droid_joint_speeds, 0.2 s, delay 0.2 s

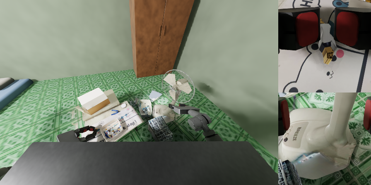R joints 103 -89 72 90 -12 -58 -158, 692 -423 151, 73 -3 -68, -2 -100 2, 106. L joints -52 -39 110 -68 7 -44 -32, 458 488 38, 62 -53 -58, -64 -77 1, 3. Torso joints 237. Base. Camera 134 -1 923, 71 1 -70, 0 -100 -1

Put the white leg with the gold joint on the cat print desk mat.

[0.00, 0.00, 0.00, 0.00, 0.00, 0.00, 0.00, 0.00, -0.14, -0.08, 0.08, 0.16, 0.01, -0.11, 0.02, 1.00, 0.000, 0.000, 0.000, 0.00]
